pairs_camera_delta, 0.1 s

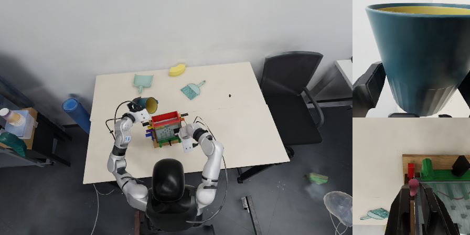R 42 112 1076, -4 24 97, -97 22 -10, 11. L -162 -63 957, 43 -61 66, 36 79 49, 79. Camera 1110, -2 -48 -88

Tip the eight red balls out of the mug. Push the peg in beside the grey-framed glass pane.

R: position x=-1 y=-2 z=+0 rotation rx=+0.2 ry=-0.1 rz=+0.1 grip=-11 | L: position x=+0 y=+0 z=+0 grip=-41
